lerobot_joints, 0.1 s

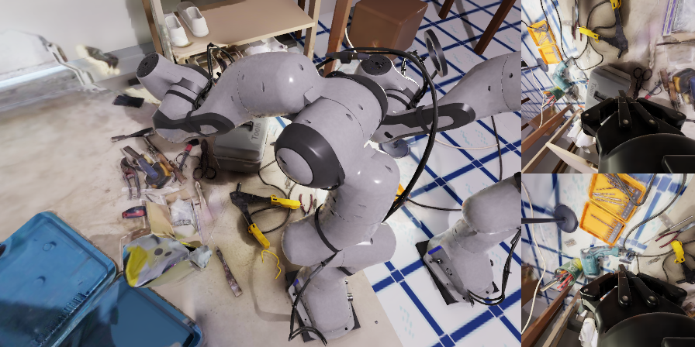R joints 6 -13 29 -144 -8 141 9, 415 22 234, 24 -7 -97, -49 85 -19, 0. L joints -12 0 47 -122 -26 115 50, 475 459 278, 17 -36 -92, 9 93 -35, 0. Camera -261 474 1056, 57 -13 -81, -23 -97 0
{"right_j1.pos": 6.2, "right_j2.pos": -13.4, "right_j3.pos": 29.2, "right_j4.pos": -143.8, "right_j5.pos": -8.2, "right_j6.pos": 141.0, "right_j7.pos": 9.3, "right_grip.pos": 0, "left_j1.pos": -11.8, "left_j2.pos": 0.0, "left_j3.pos": 47.3, "left_j4.pos": -121.8, "left_j5.pos": -25.6, "left_j6.pos": 115.4, "left_j7.pos": 50.0, "left_grip.pos": 0}

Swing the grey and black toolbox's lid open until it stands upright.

{"right_j1.pos": 4.2, "right_j2.pos": -4.7, "right_j3.pos": 30.5, "right_j4.pos": -137.7, "right_j5.pos": -13.7, "right_j6.pos": 143.9, "right_j7.pos": 13.2, "right_grip.pos": 0, "left_j1.pos": -9.0, "left_j2.pos": 11.1, "left_j3.pos": 47.9, "left_j4.pos": -113.1, "left_j5.pos": -32.4, "left_j6.pos": 108.3, "left_j7.pos": 56.4, "left_grip.pos": 0}
